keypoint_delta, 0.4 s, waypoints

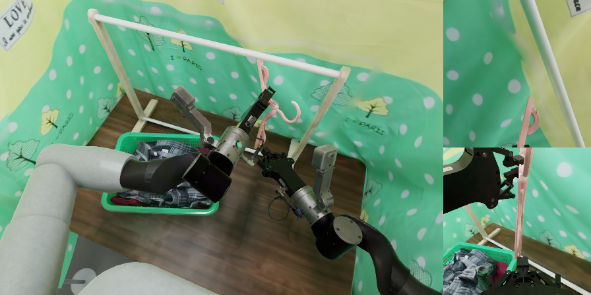R 115 581 304, -47 15 87, 86 30 41, 0. L 101 472 398, 49 9 87, 38 -92 -11, 10. Camera 844, 0 88 48, 100 0 0

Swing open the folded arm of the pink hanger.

R504494491504497503504497503 L500502500496510501504492499
